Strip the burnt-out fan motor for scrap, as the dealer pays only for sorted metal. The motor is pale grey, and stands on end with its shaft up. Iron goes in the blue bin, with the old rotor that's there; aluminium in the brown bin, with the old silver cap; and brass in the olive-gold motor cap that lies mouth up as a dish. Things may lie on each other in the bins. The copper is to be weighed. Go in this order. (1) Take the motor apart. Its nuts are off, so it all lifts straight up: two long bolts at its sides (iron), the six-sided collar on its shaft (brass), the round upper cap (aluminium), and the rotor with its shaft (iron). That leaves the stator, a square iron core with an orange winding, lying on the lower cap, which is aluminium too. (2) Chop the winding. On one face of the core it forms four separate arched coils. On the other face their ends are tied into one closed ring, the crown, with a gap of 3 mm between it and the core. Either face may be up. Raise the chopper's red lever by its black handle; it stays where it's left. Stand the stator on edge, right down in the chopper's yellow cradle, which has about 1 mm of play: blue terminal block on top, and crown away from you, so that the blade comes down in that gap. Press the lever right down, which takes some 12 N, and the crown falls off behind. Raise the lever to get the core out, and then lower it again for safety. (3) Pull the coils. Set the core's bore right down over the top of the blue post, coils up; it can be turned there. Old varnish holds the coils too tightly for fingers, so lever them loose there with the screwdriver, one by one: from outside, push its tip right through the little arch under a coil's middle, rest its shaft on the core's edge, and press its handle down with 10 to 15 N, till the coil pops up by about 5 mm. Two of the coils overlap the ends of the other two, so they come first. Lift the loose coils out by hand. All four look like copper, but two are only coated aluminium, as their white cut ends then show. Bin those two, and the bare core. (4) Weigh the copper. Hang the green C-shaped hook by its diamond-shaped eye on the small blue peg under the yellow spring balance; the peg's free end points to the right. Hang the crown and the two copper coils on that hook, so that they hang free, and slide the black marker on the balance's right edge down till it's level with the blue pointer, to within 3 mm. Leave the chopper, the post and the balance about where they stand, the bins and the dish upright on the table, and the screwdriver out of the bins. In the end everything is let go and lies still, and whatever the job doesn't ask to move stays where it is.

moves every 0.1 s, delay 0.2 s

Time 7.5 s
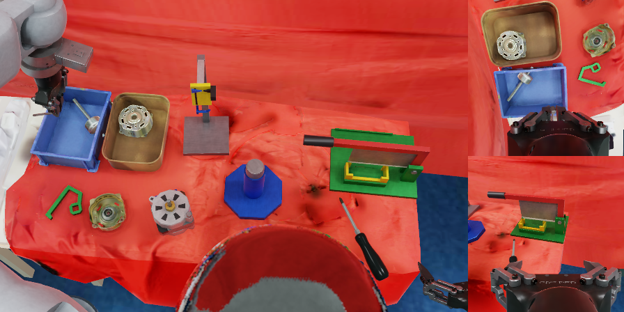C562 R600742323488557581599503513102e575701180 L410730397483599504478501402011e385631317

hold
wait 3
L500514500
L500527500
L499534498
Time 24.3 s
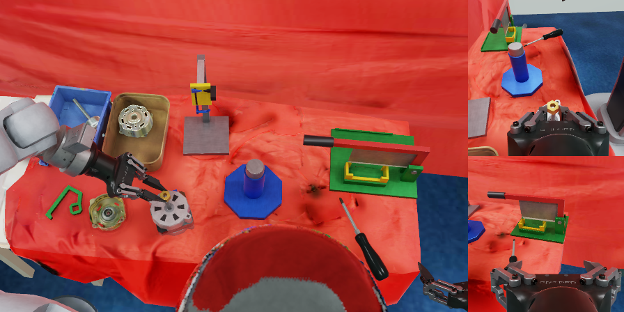C562 R600742323488557581599503513102e575701180 L465744356572568489484501401020e371645296

L446492512502482501490e483533435
L449494507502481499490e490541433
L455498502500480498490e497546436
L467501497499482496490e505545446
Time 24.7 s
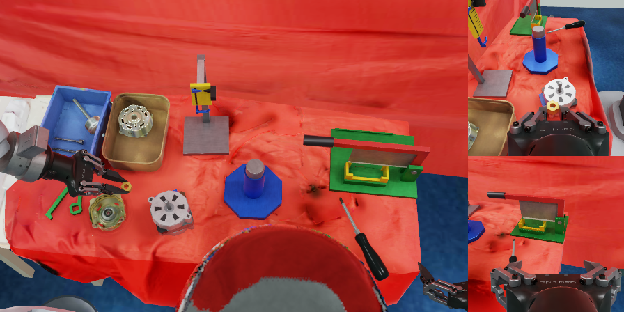C562 R600742323488557581599503513102e575701180 L442742360571570510510503401020e366657274

L478501497500487496490e508537460
L489500499500492497490e507524478
L498498501e503509493
hold
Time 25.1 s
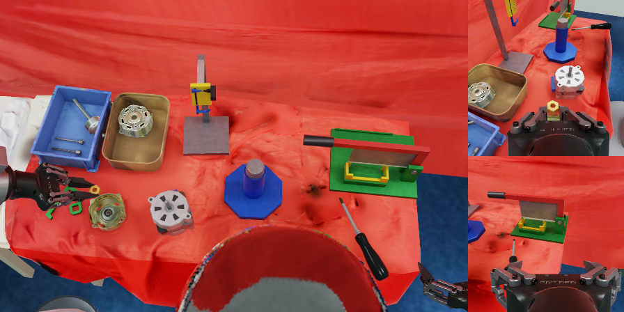C562 R600742323488557581599503513102e575701180 L431744359571567523530501405020e367670256

hold
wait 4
L500513500
L500526500
L499532499
